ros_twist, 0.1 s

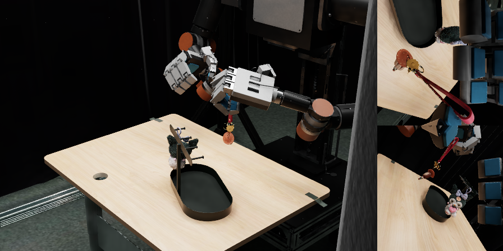R 351 -104 241, 24 85 -47, -96 28 0, 46, tips -101 -61 139, -107 -122 140, -80 -138 137, -52 -151 132. L 458 138 272, -9 -55 -83, 95 -29 9, 0, tips -99 74 130, -85 92 119, -48 86 86, -23 101 75. Camera 1582 1262 917, -59 -69 -42, -76 65 0

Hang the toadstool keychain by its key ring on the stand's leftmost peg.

right_twist: {linear: {x: 0.000, y: 0.000, z: 0.000}, angular: {x: 0.00, y: 0.00, z: 0.00}}
right_gripper: {position: 0.050}
right_thumb: {thumb_x: 0.000, thumb_y: 0.000, thumb_z: 0.000}
right_index: {index_x: 0.000, index_y: 0.000, index_z: 0.000}
right_middle: {middle_x: 0.000, middle_y: 0.000, middle_z: 0.000}
right_ring: {ring_x: 0.000, ring_y: 0.000, ring_z: 0.000}
left_twist: {linear: {x: 0.041, y: 0.046, z: -0.001}, angular: {x: 0.18, y: -0.02, z: -0.03}}
left_gripper: {position: 0.000}
left_thumb: {thumb_x: 0.000, thumb_y: 0.000, thumb_z: 0.000}
left_index: {index_x: 0.000, index_y: 0.000, index_z: 0.000}
left_middle: {middle_x: 0.000, middle_y: 0.000, middle_z: 0.000}
left_ring: {ring_x: 0.000, ring_y: 0.000, ring_z: 0.000}
